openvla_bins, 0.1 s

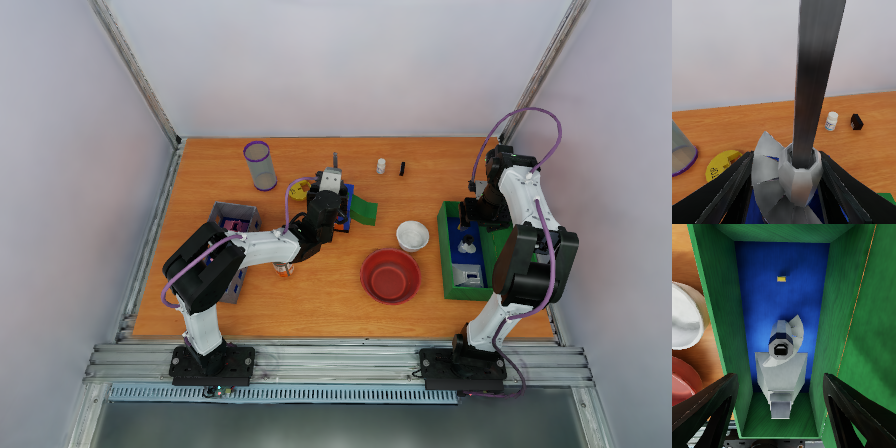R 365 8 952, 1 51 86, 100 4 -4, 63. L -9 -108 970, 16 -71 69, 99 14 -8, 46. Camera 966, -1 -51 -86

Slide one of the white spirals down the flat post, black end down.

128 129 128 127 128 127 172 128 126 126 130 129 127 119
